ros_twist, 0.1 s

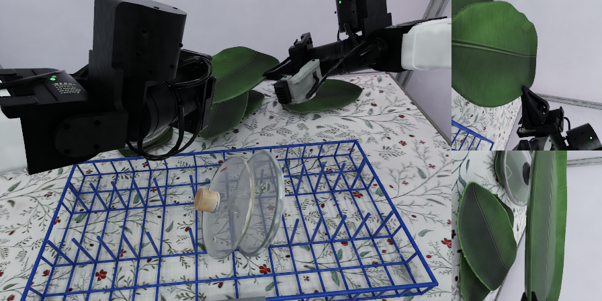R 530 -115 178, 38 83 -41, 27 33 91, 2. L 411 2 247, 84 -40 -37, 31 -21 93, 0. Camera 37 -11 486, 69 -1 -73, -6 -100 -3

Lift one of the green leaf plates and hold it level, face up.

right_twist: {linear: {x: 0.000, y: 0.000, z: 0.000}, angular: {x: 0.00, y: 0.00, z: 0.00}}
right_gripper: {position: 0.000}
left_twist: {linear: {x: 0.000, y: 0.000, z: 0.000}, angular: {x: -0.01, y: -0.02, z: 0.02}}
left_gripper: {position: 0.000}
